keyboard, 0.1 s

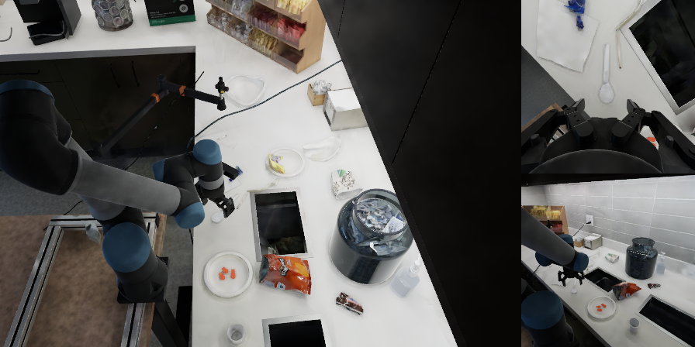R -142 1067 725, 0 100 0, 83 0 -55, 85. Camera 1128, 1 77 64, 100 -1 0

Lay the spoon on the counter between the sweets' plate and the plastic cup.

> f7 x38
